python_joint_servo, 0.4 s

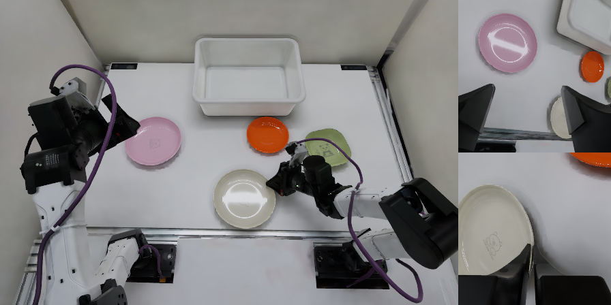R joints 32 84 16 34 -17 23, 234 -85 33, 52 67 -54, 47 -75 -48, 3. L joints 16 55 69 -52 16 -18, 262 320 296, 81 -6 -59, 23 -88 41, 87. Camera -98 45 877, 46 1 -89, 1 -100 0
right.servo_j([0.551, 1.471, 0.273, 0.600, -0.304, 0.403])
right.gripper.move(0.003)
left.servo_j([0.280, 0.966, 1.210, -0.911, 0.283, -0.311])
left.gripper.move(0.087)

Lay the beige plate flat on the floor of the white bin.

right.servo_j([0.554, 1.342, 0.343, 0.363, -0.291, 0.403])
right.gripper.move(0.000)
